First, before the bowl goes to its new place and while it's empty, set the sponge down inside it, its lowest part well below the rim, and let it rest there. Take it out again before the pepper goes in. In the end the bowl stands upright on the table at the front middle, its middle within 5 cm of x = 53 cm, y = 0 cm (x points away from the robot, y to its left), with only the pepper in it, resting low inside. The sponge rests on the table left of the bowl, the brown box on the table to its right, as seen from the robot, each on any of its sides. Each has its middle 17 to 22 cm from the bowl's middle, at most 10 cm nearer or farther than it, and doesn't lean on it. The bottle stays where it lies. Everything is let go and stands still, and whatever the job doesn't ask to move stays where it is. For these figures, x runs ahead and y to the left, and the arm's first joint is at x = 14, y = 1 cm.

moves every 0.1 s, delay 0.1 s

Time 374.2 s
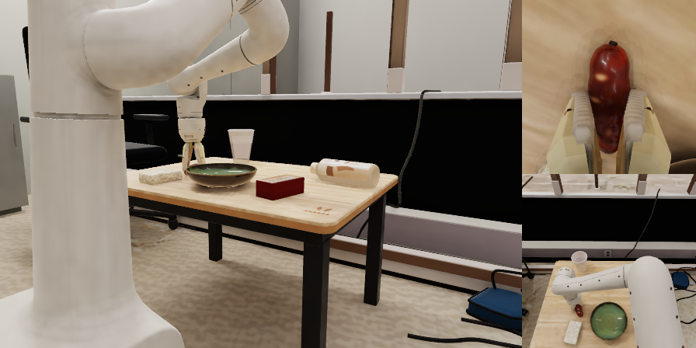C511 R446555552500600500600500492042e499436491

R500477500
R499470501
R500471501
R500482501
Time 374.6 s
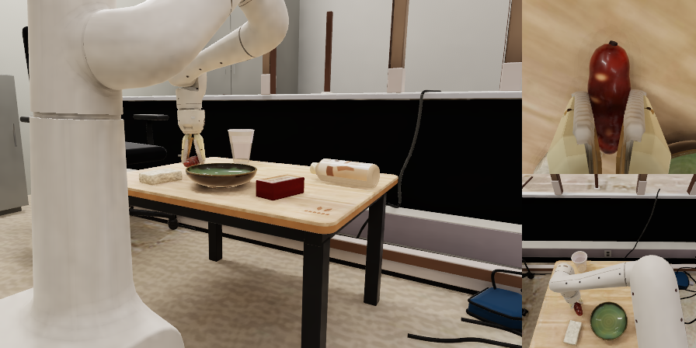C511 R446547551500600499600500492042e498433489

R501493501
R500498500
hold
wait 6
R503489497
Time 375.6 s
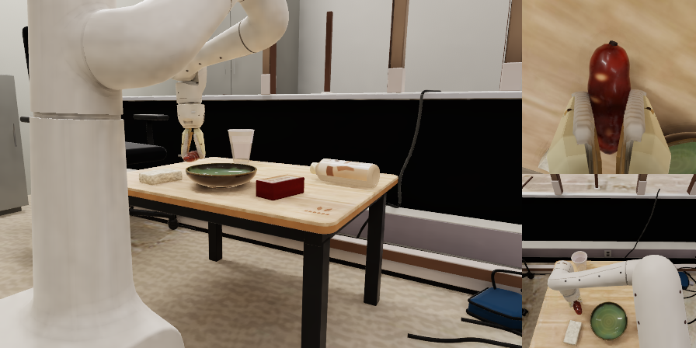C511 R446544552500600500600500492042e499430486

R505478493
R512481483
R518491473
R522496469
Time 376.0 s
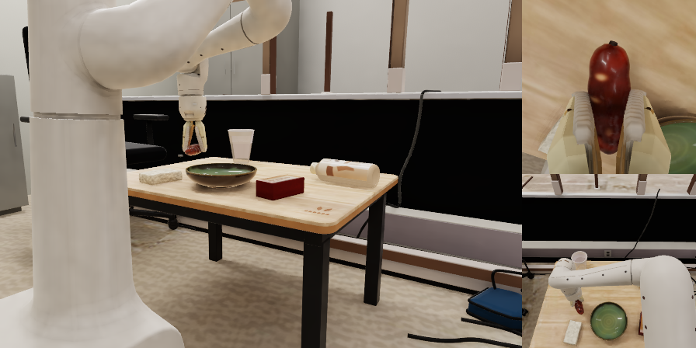C511 R449538547500600499600500493042e500427481

R513497481
R513499482
R515500475
R522500469
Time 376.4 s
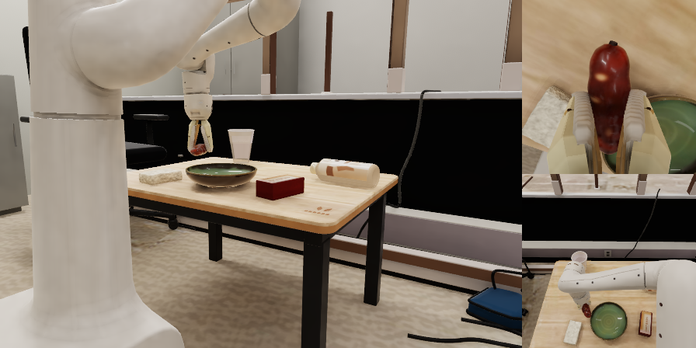C511 R456537537500600500600500493042e504423472

R514500479
R514500479
R516500474
R522500469
